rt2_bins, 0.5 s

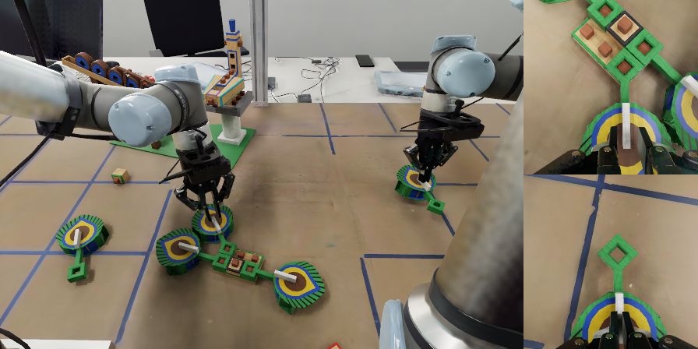R 488 -429 85, -25 -5 -97, -20 98 0, 6. L 375 91 71, -23 -14 -96, -48 88 -1, 21. Camera -67 -31 587, 74 2 -67, 2 -100 -1

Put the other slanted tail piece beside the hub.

0 128 128 128 128 128 128 254 130 134 129 128 128 127 195
